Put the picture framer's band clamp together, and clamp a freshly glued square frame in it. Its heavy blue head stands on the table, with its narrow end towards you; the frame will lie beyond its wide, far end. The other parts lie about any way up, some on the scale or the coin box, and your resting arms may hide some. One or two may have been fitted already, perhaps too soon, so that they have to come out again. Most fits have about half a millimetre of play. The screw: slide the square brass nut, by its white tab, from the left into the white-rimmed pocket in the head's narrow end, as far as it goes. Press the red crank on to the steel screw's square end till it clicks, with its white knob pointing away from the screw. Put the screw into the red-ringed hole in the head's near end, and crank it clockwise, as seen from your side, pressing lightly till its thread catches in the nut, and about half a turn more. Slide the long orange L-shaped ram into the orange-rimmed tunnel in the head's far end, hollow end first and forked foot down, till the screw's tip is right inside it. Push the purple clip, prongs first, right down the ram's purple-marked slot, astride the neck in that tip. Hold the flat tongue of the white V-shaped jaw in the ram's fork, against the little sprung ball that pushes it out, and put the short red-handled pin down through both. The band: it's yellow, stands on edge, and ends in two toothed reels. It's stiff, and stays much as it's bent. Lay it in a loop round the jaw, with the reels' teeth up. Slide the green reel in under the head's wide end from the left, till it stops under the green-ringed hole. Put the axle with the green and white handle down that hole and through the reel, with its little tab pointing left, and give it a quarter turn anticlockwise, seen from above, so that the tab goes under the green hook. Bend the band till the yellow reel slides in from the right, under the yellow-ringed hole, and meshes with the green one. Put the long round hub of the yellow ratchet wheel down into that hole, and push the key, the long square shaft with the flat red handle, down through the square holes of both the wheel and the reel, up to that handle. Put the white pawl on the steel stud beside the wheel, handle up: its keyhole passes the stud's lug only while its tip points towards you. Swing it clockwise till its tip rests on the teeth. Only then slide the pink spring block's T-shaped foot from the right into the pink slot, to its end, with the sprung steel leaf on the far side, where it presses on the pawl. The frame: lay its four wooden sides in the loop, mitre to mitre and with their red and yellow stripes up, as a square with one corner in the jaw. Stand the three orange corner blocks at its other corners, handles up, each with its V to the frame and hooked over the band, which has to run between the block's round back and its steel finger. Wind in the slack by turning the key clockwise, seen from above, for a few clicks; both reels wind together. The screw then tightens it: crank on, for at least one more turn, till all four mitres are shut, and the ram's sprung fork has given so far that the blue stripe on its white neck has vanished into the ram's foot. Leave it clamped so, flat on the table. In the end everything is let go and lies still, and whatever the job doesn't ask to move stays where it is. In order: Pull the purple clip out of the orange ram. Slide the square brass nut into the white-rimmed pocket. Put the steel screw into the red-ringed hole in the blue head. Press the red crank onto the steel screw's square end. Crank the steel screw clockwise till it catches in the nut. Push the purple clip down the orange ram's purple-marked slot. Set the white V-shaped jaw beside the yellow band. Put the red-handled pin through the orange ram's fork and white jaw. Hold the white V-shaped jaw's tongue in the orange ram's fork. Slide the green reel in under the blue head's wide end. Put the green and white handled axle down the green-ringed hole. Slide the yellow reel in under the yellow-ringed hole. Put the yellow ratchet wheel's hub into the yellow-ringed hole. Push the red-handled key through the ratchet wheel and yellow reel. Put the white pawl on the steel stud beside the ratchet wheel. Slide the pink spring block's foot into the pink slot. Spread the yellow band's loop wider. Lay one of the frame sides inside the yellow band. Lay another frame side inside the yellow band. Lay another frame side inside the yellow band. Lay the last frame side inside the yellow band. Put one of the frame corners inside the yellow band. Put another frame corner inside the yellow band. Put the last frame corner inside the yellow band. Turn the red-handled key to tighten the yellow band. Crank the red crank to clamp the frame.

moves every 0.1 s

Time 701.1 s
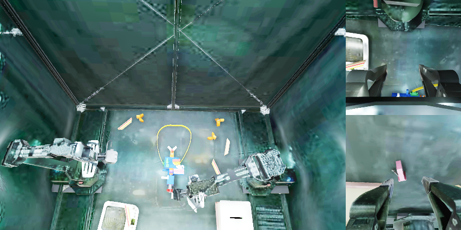C564 R541791282523597505485499599039 L423742308508600501500499600051

R511502493498489497500
R511502493498489497500
R511502493498490498500
R509502495498493498500
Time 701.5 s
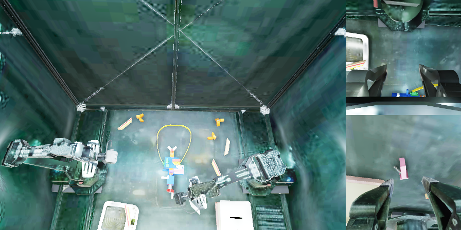C564 R543791281525597506476500597039 L423742308508600501500499600051

R507500496499496499500
R506500497
R505500497
R505501497
R505501497
R505501497
R505501497
R505501497
R504500497
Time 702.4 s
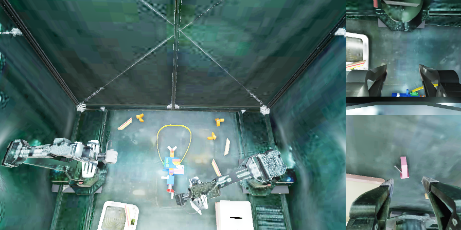C564 R544791281525597506473501596039 L423742308508600501500499600051

R504500498
R503500498
R503500498
R503500498
R503500498
R503500498
R503500498
R502500498
R502500498
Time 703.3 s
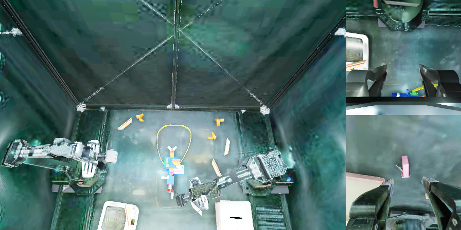C564 R544791280525597506472501596039 L423742308508600501500499600051

hold
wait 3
R501507500
R502513501
R503518501500499499496
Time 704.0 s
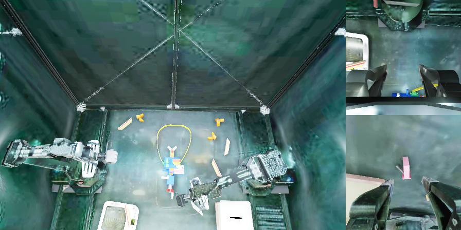C564 R544793280524597506472501596038 L423742308508600501500499600051

R503521501
R504523501500499498495
R504523501
R503516500
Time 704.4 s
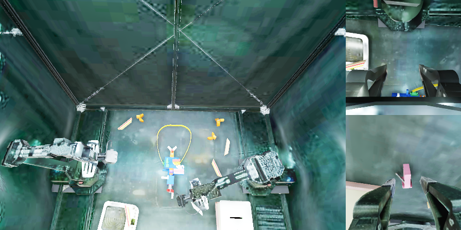C564 R545798280524597505471502596034 L423742308508600501500499600051

R503515501
R503516501
R503516501
R502512500
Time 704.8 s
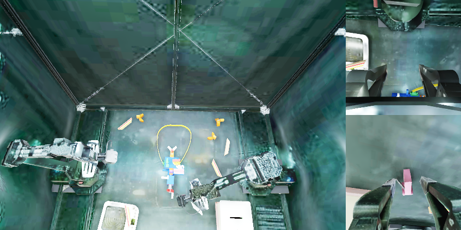C564 R545802280524597505471502596034 L423742308508600501500499600051

R502511500
R502512500
R503513501
R502514501
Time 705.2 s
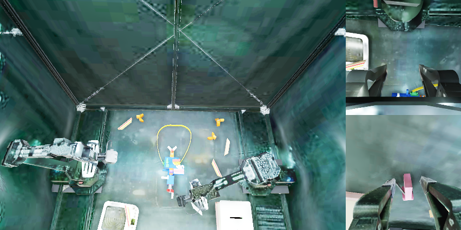C564 R545805280524597505471502596034 L423742308508600501500499600051

R502512501
R502508501
R502506501
R502505501
R503505501
R503505501
R502505501
R502505501
R502505501
R502505501
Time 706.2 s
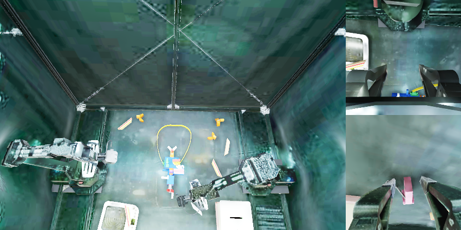C564 R546806280525597505471502596034 L423742308508600501500499600051

R502505501
R502503501
R501502501
hold
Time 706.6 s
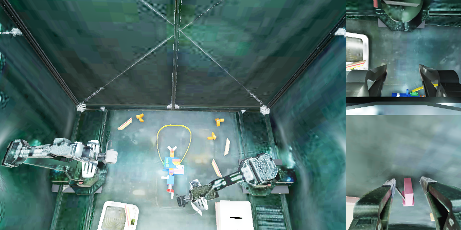C564 R546807280525597506471502596034 L423742308508600501500499600051

hold
R500501501500500500467
R500501501500500500467
R500501501500500500481
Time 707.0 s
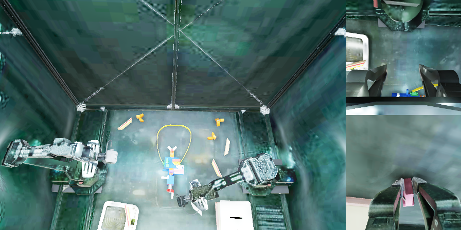C564 R546807280525597506471502596010 L423742308508600501500499600051

R500501501500500500491
R500501501500500500491
R501501501501500500491
R501501501
R500500500
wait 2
R501489500
R501477500
R500473501504504500491
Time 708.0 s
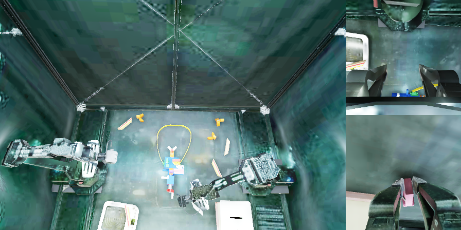C564 R548805281528596507471501596010 L423742308508600501500499600051

R497475502507509500491
R498482503511513500491
R498487504513515500491
R498490506514515501491
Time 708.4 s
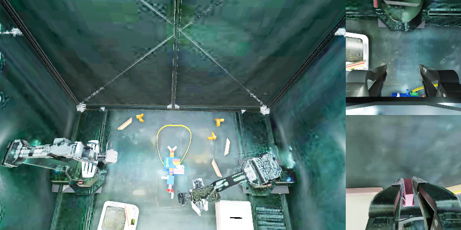C564 R549800282531594514484491598010 L423742308508600501500499600051

R497493506515515501491
R498495506516515501491
R499496506516514501491
R498496506516514502491
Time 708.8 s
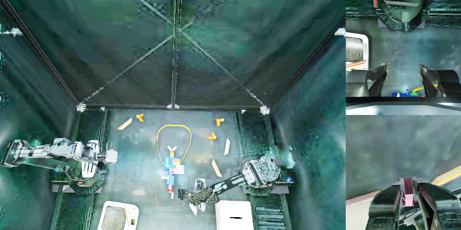C564 R550799285536590527505470595010 L423742308508600501500499600051

R497496507517514503491
R496496507517514504491
R496495506517513505491
R496495506518513506491
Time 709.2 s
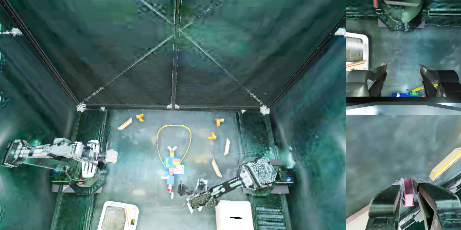C564 R550798288539584538523451584010 L423742308508600501500499600051

R495495506518513506491
R495495506518512507491
R495495506518512508491
R495495506518512508491
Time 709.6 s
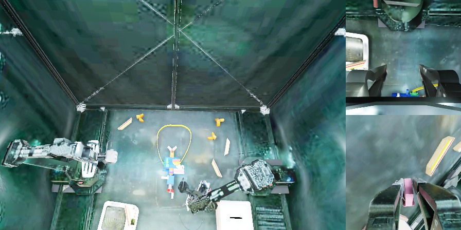C564 R550797289540578548537438570010 L423742308508600501500499600051

R494494506518511509491
R494494506518511510491
R493493505518511511491
R493493505518510511491
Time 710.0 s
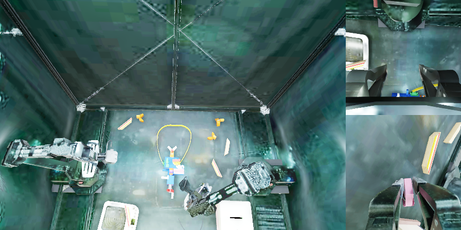C564 R549796292540570560554430546009 L423742308508600501500499600051

R493493504517509511491
R493493504517509512491
R493492504518509513491
R493492504518508513491
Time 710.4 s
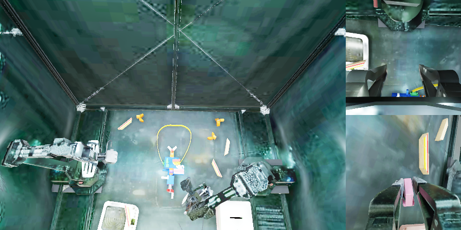C564 R548795293539561569567430524009 L423742308508600501500499600051

R492492503518508514491
R492492502517507515491
R492492502517507515491
R491492502517506515491
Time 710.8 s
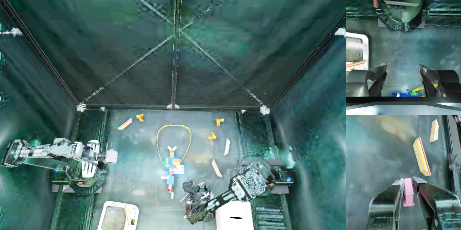C564 R547793294537553577579439504009 L423742308508600501500499600051

R492492502517506515491
R492492501517506516491
R492491501517505517491
R491491500516505517491
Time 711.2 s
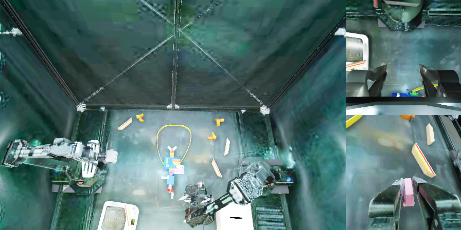C564 R545792294534543583588455487009 L423742308508600501500499600051

R491492500516504517491
R491493499516504518491
R492493498516503518491
R492496498515502518491
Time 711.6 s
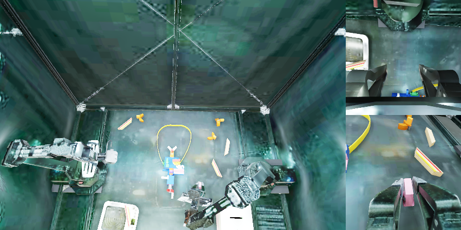C564 R543791294532535588594474476009 L423742308508600501500499600051

R492497498515502519491
R494501498510501514491
R495503498506501508491
R496504498504500505492
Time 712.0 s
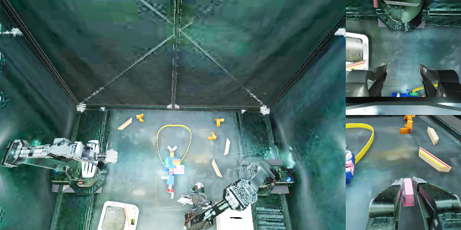C564 R542793294529528592596492472009 L423742308508600501500499600051

R497504499504500505492
R496504499503500505492
R496504498503500505491
R496502499502500504492
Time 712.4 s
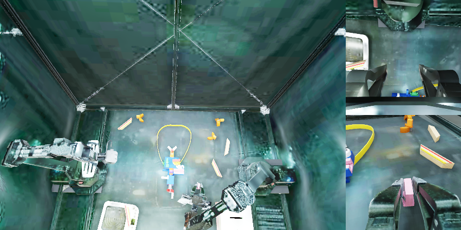C564 R542796294528525592596496472009 L423742308508600501500499600051

R497499499
R497497499
R497497498
R497497498
R497496499
R497496499
R497496499
R497496499
R497496499
R497496499
R498496499
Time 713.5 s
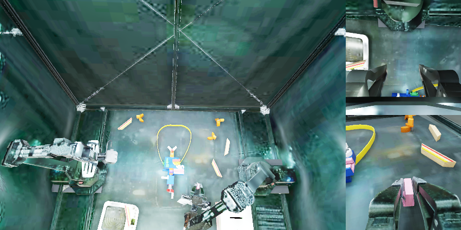C564 R541796294528525593596498472009 L423742308508600501500499600051

R499497499
R499498499
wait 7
R500503500
R500507501
